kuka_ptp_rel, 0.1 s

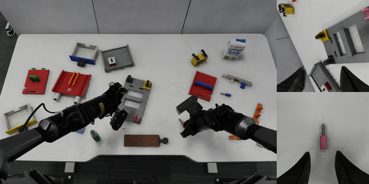R joints 30 85 -34 3 27 -13, 227 -170 55, 20 17 -96, 63 -77 -1, 31. L joints -37 81 -36 37 -1 63, 296 83 149, 59 -46 -66, -48 47 -75, 43. Camera -14 16 840, 43 1 -90, 2 -100 0

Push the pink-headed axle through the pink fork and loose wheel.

R: PTP_REL {A1 0.06, A2 0.00, A3 0.11, A4 -0.02, A5 -0.12, A6 0.06}
R: GRIP(30.2)
L: PTP_REL {A1 1.35, A2 0.21, A3 0.40, A4 1.60, A5 -1.73, A6 -5.10}
L: GRIP(44.1)
